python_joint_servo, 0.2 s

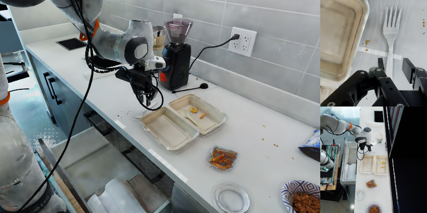R joints 1 9 11 -130 -3 140 3, 521 109 54, 1 -1 -100, -18 98 -1, 36. Camera 32 -481 576, 57 58 -58, 71 -70 0
arm.servo_j([0.021, 0.154, 0.186, -2.277, -0.056, 2.438, 0.051])
arm.gripper.move(0.036)

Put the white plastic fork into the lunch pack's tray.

arm.servo_j([0.022, 0.205, 0.184, -2.275, -0.068, 2.482, 0.059])
